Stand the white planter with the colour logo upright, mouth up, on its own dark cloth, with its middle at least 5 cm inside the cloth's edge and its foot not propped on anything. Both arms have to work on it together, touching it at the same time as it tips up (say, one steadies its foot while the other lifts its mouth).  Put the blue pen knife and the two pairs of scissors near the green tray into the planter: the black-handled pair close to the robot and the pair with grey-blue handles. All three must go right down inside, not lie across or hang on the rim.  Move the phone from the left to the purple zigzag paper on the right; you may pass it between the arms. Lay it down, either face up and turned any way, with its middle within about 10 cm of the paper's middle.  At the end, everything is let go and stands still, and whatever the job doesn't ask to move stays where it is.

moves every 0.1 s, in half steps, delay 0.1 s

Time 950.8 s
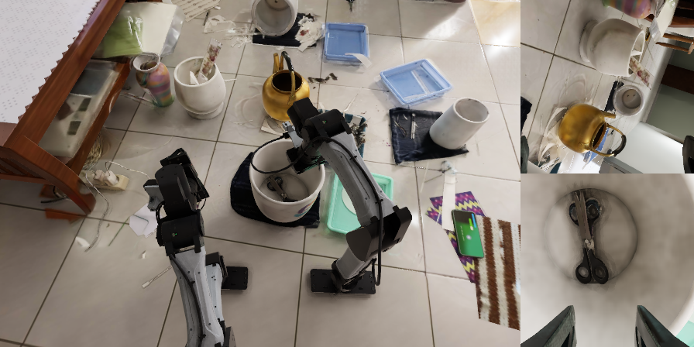C562 R527679355493598520592499539040 L446664345484546587472413541097

R658478529522558504500
R660492511518556501500
R639494498516548501500
R617494488514542499500
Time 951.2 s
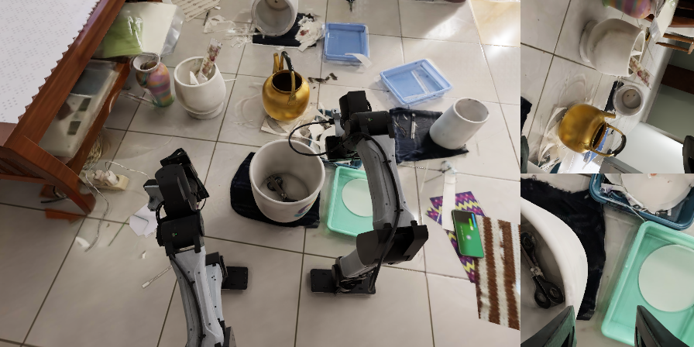C562 R557678361500595532600499502040 L446664345484546587472413541097

R577490486512528499500
R553490486510518499500
R527490490508510499500
R513490491506504498500
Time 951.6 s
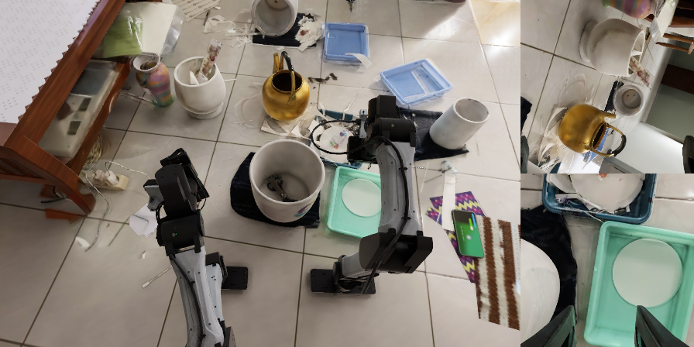C562 R567678361505594534599499489040 L446664345484546587472413541097

R505488492
R505488492
R505488492
R505488492
R502490494
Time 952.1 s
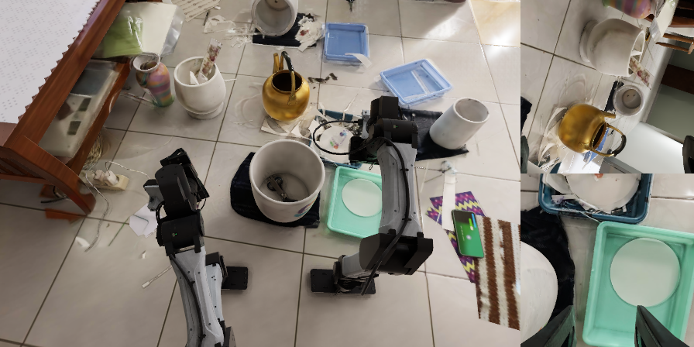C562 R568678360505593535599499489040 L446664345484546587472413541097

R502494496
hold
hold
hold
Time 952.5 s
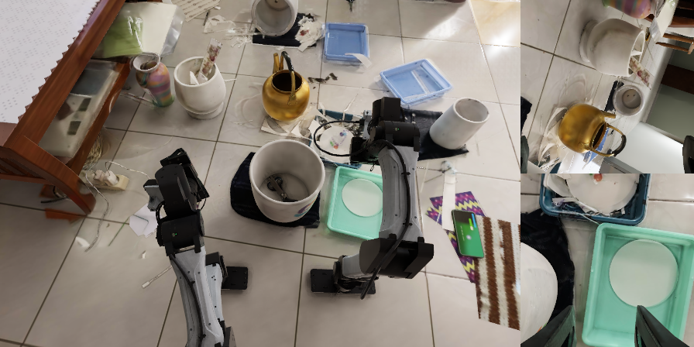C562 R569677359505593537599499488040 L446664345484546587472413541097

hold
hold
hold
hold
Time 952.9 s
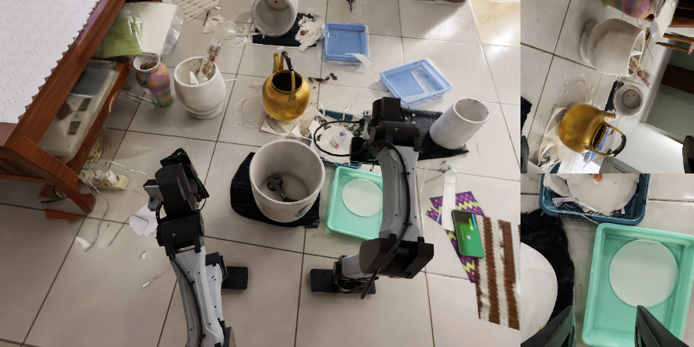C562 R569677359505593537599499488040 L446664345484546587472413541097

hold
hold
hold
hold
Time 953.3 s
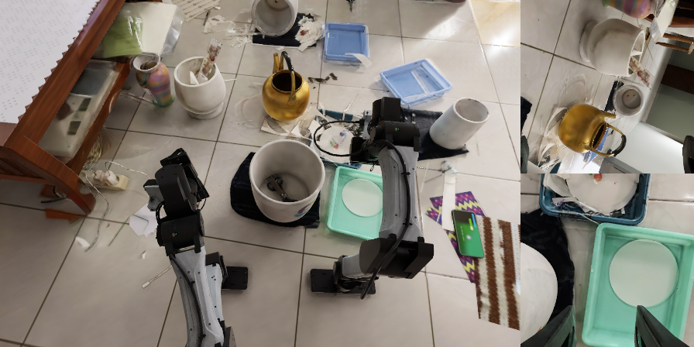C562 R569677359505593537599499488040 L446664345484546587472413541097

hold
hold
hold
hold
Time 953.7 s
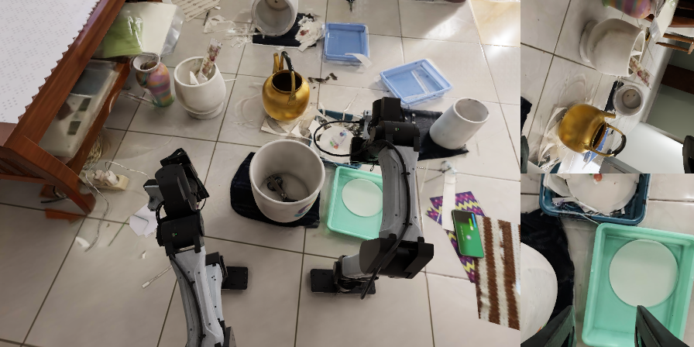C562 R569677359505593537599499488040 L446664345484546587472413541097

done
